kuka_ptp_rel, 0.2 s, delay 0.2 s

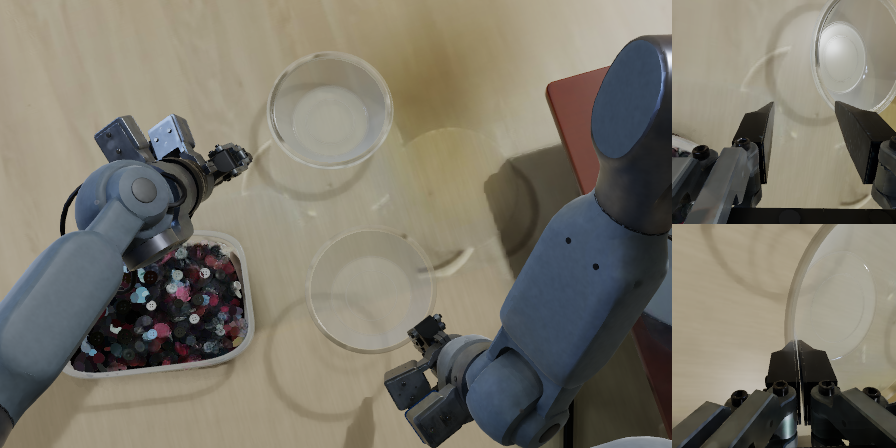R joints 16 79 -127 110 65 -34 46, 301 -77 108, 43 16 -89, 83 30 46, 3. L joints 13 -53 50 -74 -124 22 -29, 560 75 147, 33 -40 -85, 15 -87 47, 39. Camera 110 79 1428, 26 -8 -96, -29 -96 0

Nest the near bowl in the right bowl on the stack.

R: PTP_REL {A1 1.40, A2 0.07, A3 -0.18, A4 -1.02, A5 -0.72, A6 1.16, A7 -2.61}
R: GRIP(0.2)
L: GRIP(40.8)
